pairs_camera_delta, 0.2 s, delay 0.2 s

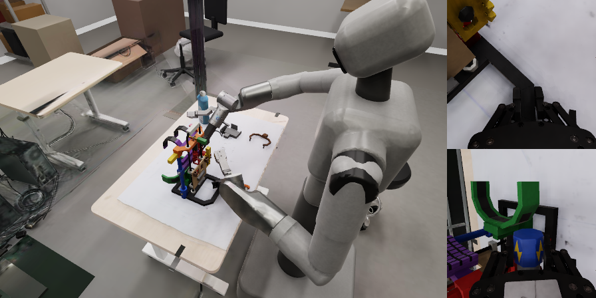R -117 9 1065, -55 83 11, 30 7 95, 32. L -15 141 1050, -22 5 97, 95 -23 23, 16. Camera 844, 0 -72 -69

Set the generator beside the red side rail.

R: position x=+9 y=+4 z=-3 rotation rx=+0.1 ry=+0.0 rz=-0.3 grip=-9 | L: position x=+0 y=+0 z=+0 grip=-16
